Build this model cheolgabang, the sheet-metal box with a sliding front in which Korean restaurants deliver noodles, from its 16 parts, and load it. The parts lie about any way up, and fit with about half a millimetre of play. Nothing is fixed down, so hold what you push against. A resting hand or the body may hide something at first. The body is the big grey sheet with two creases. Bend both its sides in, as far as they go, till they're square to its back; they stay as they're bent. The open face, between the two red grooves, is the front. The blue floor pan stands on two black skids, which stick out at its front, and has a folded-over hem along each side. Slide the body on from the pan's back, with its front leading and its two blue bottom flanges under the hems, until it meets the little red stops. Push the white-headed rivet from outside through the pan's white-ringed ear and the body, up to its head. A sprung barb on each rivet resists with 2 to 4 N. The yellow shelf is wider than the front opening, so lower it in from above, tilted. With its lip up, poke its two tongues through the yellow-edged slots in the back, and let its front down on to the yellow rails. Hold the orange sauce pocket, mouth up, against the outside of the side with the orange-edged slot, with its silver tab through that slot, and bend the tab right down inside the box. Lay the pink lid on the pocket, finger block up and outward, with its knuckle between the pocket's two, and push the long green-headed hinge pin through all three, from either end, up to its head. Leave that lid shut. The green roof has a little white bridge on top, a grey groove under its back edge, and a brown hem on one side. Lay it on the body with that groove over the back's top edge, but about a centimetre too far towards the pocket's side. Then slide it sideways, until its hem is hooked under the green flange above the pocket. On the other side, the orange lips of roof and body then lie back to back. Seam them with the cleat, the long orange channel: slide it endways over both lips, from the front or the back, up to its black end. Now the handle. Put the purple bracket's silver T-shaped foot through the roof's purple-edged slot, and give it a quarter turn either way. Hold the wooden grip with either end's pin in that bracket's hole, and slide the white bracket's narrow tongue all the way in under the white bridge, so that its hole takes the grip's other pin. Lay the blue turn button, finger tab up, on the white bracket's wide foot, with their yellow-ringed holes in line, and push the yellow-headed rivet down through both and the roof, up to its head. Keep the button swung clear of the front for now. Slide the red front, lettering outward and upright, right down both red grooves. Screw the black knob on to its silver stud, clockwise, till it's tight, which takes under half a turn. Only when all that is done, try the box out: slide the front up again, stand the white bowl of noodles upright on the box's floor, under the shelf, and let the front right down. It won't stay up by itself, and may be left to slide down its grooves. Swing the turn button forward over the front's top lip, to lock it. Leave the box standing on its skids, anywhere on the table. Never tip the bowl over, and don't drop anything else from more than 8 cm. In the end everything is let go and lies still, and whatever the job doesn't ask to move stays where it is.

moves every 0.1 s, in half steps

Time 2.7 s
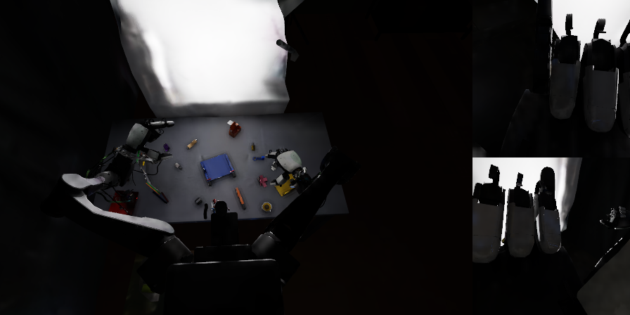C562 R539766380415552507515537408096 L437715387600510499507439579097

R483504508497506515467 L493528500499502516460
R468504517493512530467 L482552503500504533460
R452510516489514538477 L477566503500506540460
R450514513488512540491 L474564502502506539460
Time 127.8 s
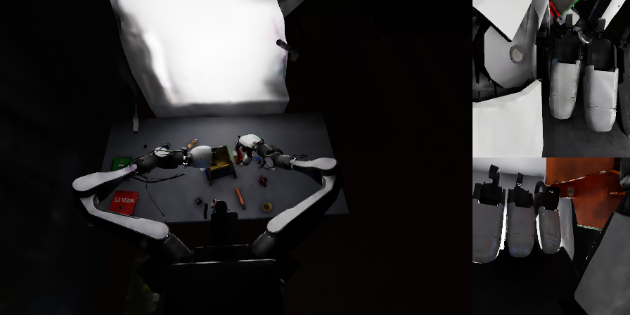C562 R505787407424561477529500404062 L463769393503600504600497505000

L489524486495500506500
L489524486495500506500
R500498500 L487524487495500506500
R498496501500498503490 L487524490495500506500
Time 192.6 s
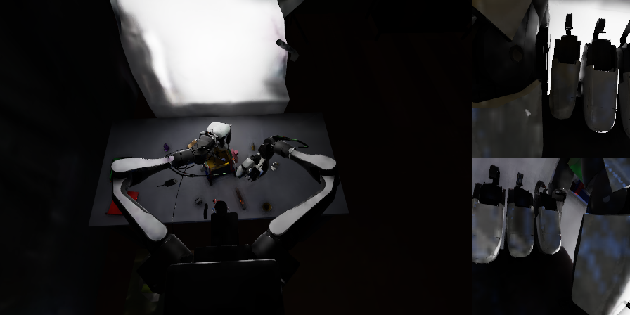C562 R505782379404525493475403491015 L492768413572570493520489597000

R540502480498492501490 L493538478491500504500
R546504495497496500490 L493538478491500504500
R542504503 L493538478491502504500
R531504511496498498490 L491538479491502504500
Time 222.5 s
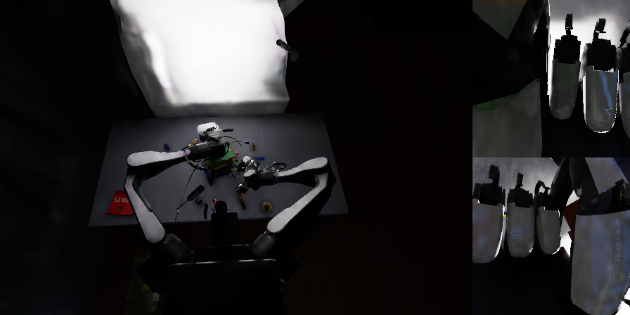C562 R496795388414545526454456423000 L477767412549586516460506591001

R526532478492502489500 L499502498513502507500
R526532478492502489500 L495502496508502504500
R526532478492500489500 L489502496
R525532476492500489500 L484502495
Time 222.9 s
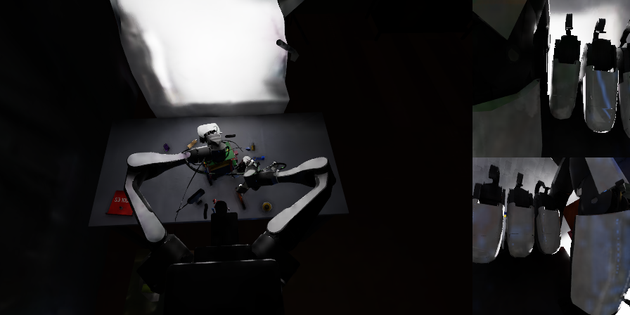C562 R496795388414545526454456423000 L476767411547586520460500592001

R526532478492500489500 L488502497
R526532478492500489500 L486502495
R526532478492500489500 L484502495
R526532478492500489500 L484502495
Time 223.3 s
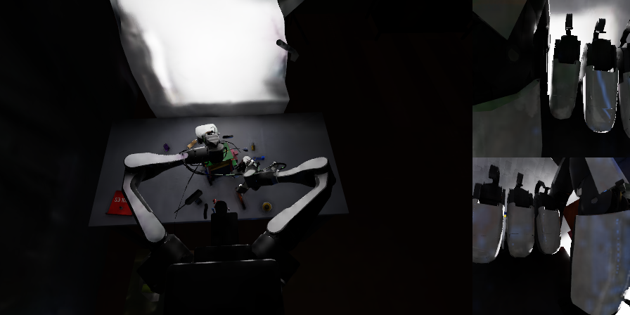C562 R496795388414545526454456423000 L475767411548586520460500592001

R526532478492502489500 L490502497
R526532478492502489500 L492502499
R526532478492500489500 L492502499
R525532476492500489500 L492502499
R526532478492500489500 L493502498
R526532478492500489500 L494502499
R526532478492502489500 L494502499
R526532478492502489500 L494502499
R526532478492500489500 L494502499
R525532476492500489500 L494502499
R525532476492500489500 L496502501
R526532478492500489500
R526532478492500489500
R526532478492502489500
R526532478492502489500 L499500498500498500521
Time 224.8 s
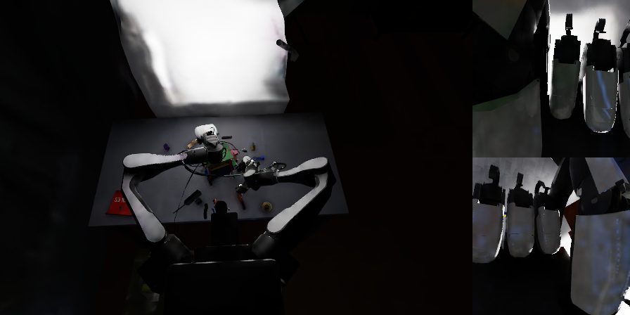C562 R496795388414545526454456423000 L474767411548585521461500592002

R526532478492500489500 L499500498500498500521
R525532476492500489500 L500498497500498500516
R526532478492500489500 L509496496499502498510
R526532478492502489500 L512472496498502497507
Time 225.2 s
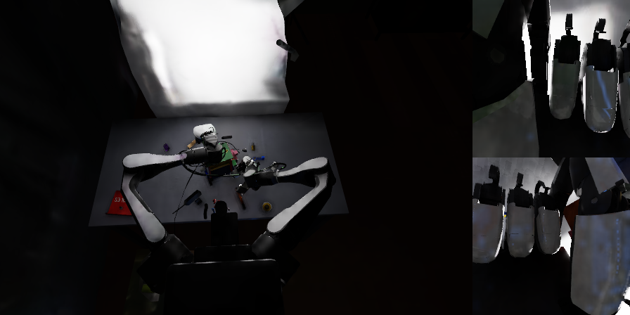C562 R496795388414545526454456423000 L472767411545586522459499591013

R526532478492502489500 L512446499499502496505
R526532478492500489500 L510434503506514495519
R525532476492500489500 L509434506511528494519
R526532478492500489500 L506452501512536493516
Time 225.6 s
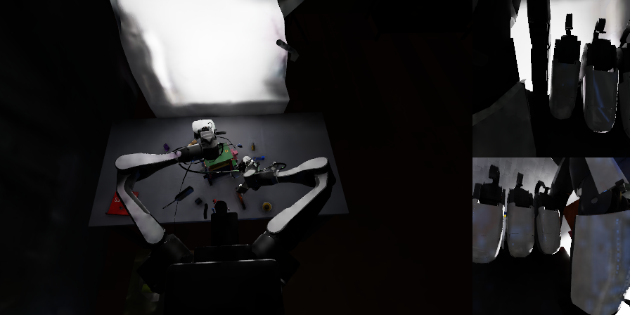C562 R496795388414545526454456423000 L471756409547587517470498595025

R526532478492500489500 L502466496514538495510
R514512489495500494500 L502476483512540496507
R501490502500500500500 L506480475510542497505
R525474496 L510494460505540496505
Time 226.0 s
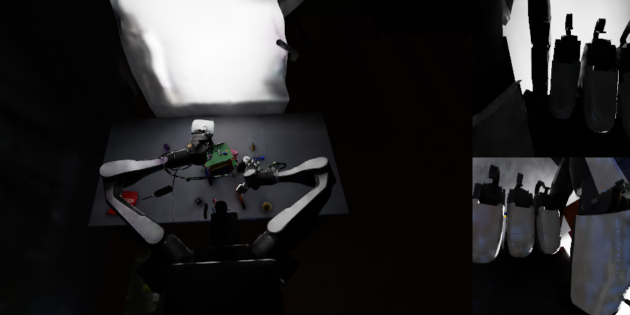C562 R496794388414544525455454424000 L471753405550586509496492600029

R551456494 L513506447499536496500
R558458496 L515508453498526497500
R568460501505502496500 L516510452495524496500
R571460491505498496500 L520512447495526496500
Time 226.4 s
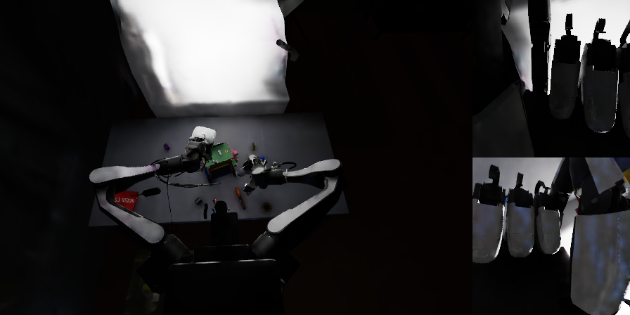C562 R503788387413544524455454423000 L472756397550587499512494599030

R576456487506496495500 L521516439492528496500
R559470495505500494500 L517508459495518496500
R530466513511492494500 L526504458495518494500
R504456525516484498500 L539506445495524494500
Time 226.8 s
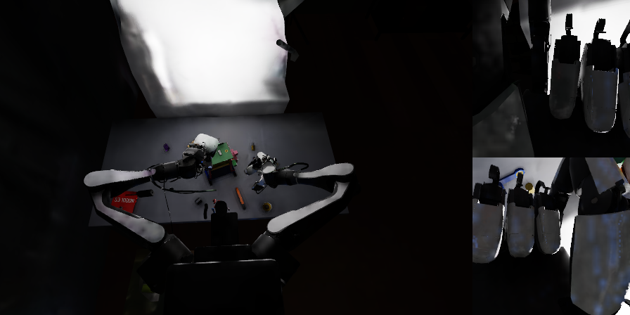C562 R511780386412543522459458419000 L474759387549586487526500597030

R490446530520480503500 L545510433492528493500
R490450533520482500500 L553508434491526492500
R493454533519482498500 L560504437491524492500
R488456534520482500500 L564504439491524492500
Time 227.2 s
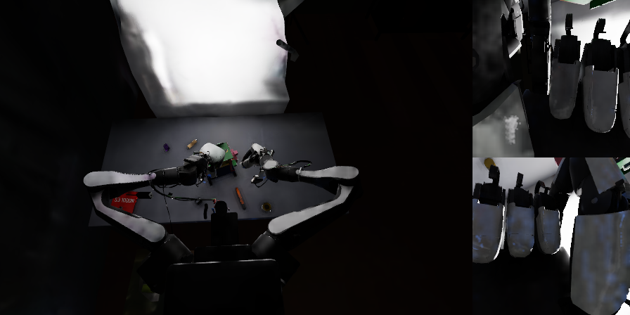C562 R506770391408538513473466410000 L481762375548584475540505592030

R495470526514488499500 L555500453494520492500
R494472525514488499500 L552500450494520492500
R489466528516484498500 L555500443493522490500
R483458533519480498500 L559502432490524490500
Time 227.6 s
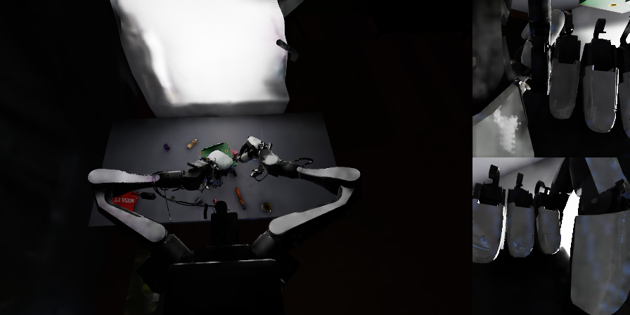C562 R503765395407536507483473405000 L487763367546582467549507587030

R491470527513488500500 L548498451494518492500
R492472526513490500500 L545496450494518492500
R489468528517486499500 L548496441493522490500
R483460533520482500500 L554498429490526490500
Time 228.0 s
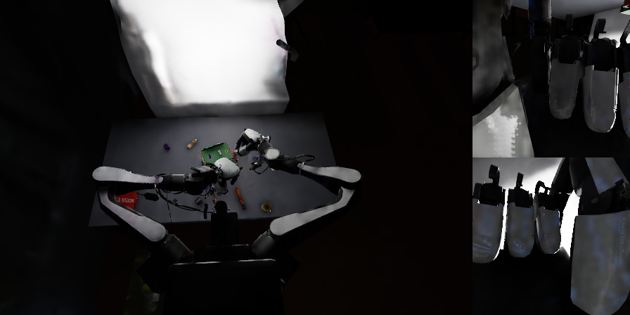C562 R499757400406533500495483402000 L495764356544579457560510579030

R491474524513488497500 L543496447494518492500
R471494525513488497500 L546498458500522490500
R449508529514484499500 L552502460504530489500
R453512521513486497500 L547502466503526490500
